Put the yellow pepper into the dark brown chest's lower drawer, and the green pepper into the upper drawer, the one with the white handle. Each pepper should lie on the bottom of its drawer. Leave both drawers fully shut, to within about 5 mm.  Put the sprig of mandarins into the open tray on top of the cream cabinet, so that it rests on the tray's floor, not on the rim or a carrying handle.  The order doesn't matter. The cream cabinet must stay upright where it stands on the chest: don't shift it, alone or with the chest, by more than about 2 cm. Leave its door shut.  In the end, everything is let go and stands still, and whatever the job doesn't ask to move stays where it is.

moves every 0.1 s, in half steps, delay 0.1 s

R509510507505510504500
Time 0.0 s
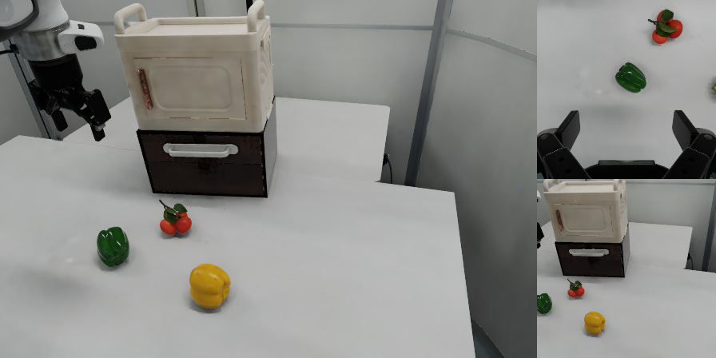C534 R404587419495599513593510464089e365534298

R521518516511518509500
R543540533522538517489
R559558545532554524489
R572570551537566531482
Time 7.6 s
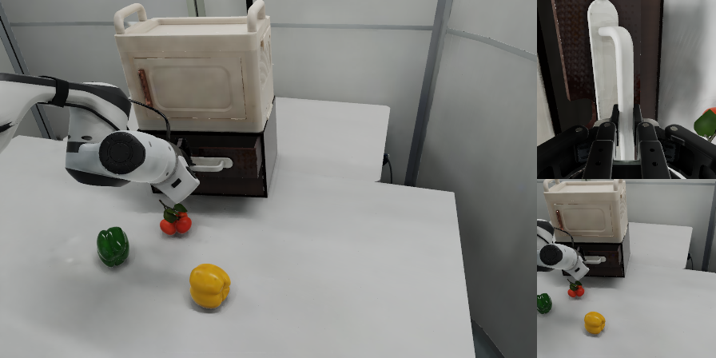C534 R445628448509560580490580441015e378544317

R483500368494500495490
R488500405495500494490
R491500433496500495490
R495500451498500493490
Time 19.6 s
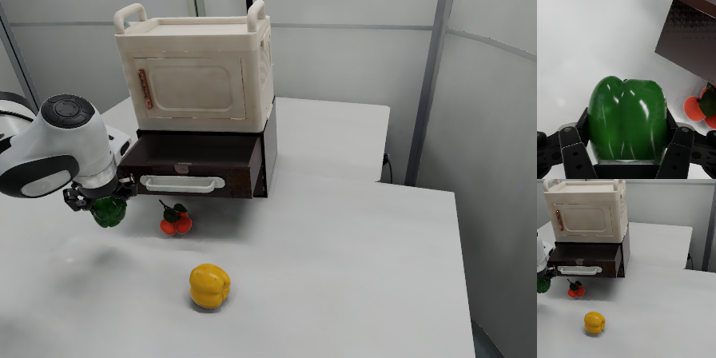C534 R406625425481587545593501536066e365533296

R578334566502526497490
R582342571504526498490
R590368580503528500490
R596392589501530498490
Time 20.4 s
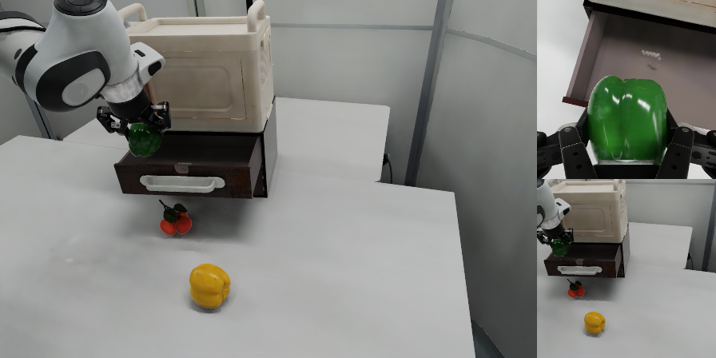C534 R433602445497588547600502502066e375540310

R604548611505534496490
R585560599506528495490
R554572574508516493490
R528576555508508493490
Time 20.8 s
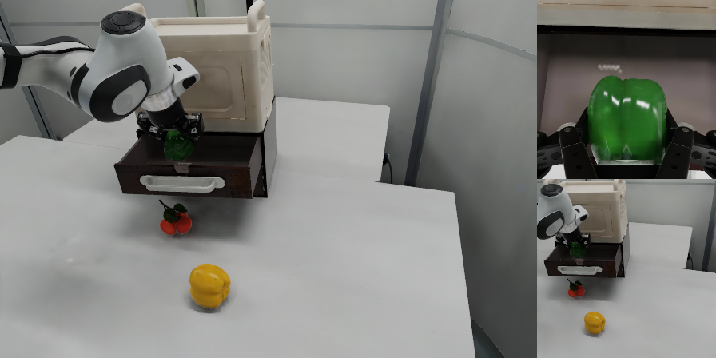C534 R445615454503589546599502489066e381547321

R514570541508504493490
R507562533508502493490
R503540525509502495490
R500522520509500495490
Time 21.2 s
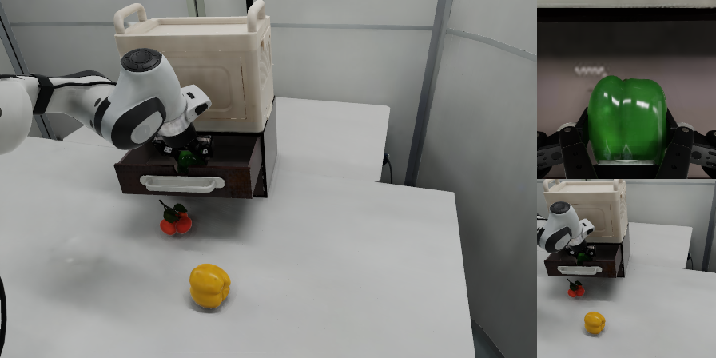C534 R447631459505588546599501486066e384552326

R498500516508500496490
R495498509507498498490
R495498509507498498490
R495498509507498498490
R495498509507498498490
R495498509507498498490
R495498509507498498490
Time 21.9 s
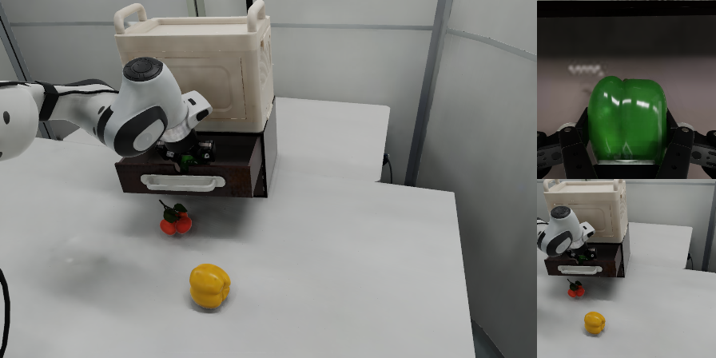C534 R447631459506588548599501486066e384553327

R495498506
R495498504
R494498501
R493498499
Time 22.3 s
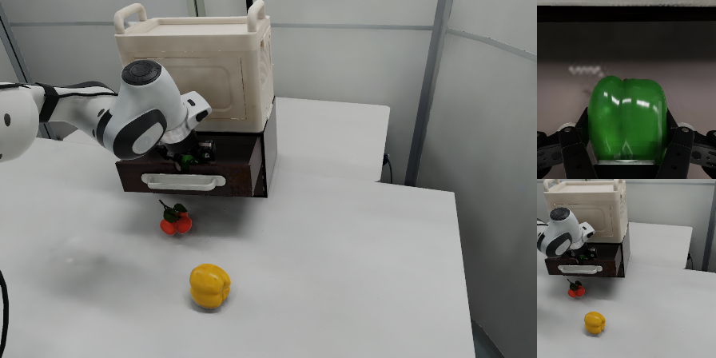C534 R447631460507587550599500487066e384553327

R494498498
R494498498
R494498498
R494498498
R494498498
R494498498
R495498496
R495498496
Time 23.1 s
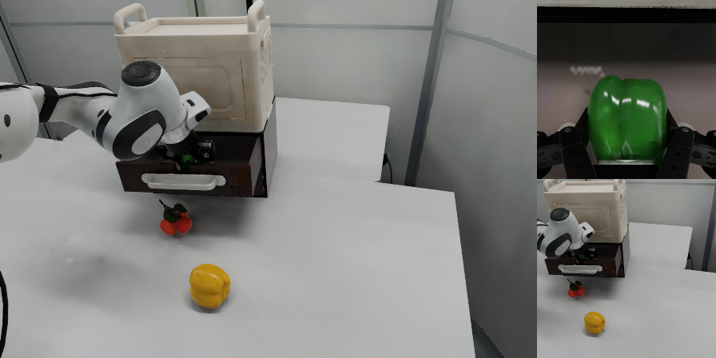C534 R447631461506586550599500487066e384553327

R498498496
hold
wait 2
R500498497500500500523
R501498498500500500523
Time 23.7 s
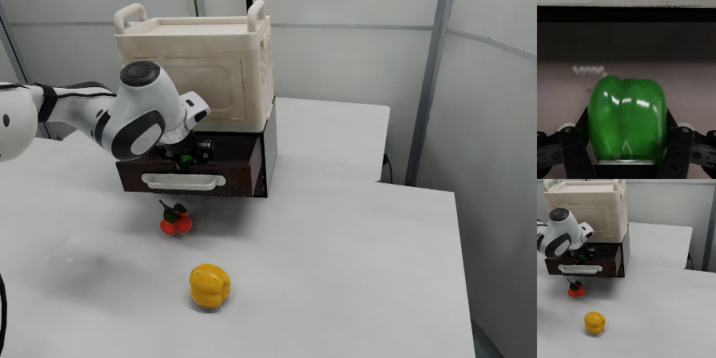C534 R446631460506586550599500487066e384553327

R501498498498500499523
R503496500500502500516
R508488503
R508486503
